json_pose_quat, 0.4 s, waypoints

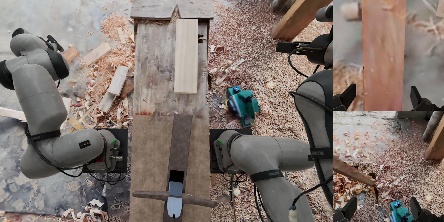R 350 -401 658, 50 -1 -87, -2 -100 0, 89. L 546 752 29, 0 0 -100, -69 -72 0, 89. Camera 88 9 1175, 9 -1 -100, 0 -100 1
{"right": {"position": [0.350, -0.401, 0.658], "rotation": [0.003, 0.966, -0.011, 0.260], "gripper": 0.089}, "left": {"position": [0.546, 0.752, 0.029], "rotation": [0.001, -0.927, 0.374, 0.003], "gripper": 0.089}}

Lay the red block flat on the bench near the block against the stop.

{"left": {"position": [0.540, 0.759, 0.011], "rotation": [0.001, -0.926, 0.378, 0.002]}}
